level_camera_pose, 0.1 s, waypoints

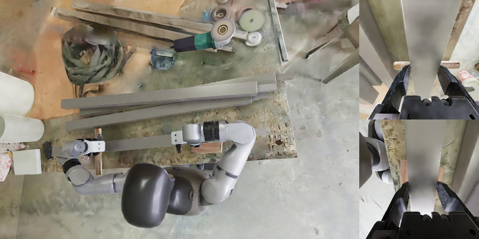R -171 755 19, -17 99 -2, -9 0 100, 50. L -667 761 -24, -15 99 -2, 7 -1 -100, 50. Camera 857, -30 94 12, 95 31 0
R457689255483599498491500600050 L333690244485599498507499400050

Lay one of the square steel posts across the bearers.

R457689255483599498491501600007 L333690244485599498507499400006
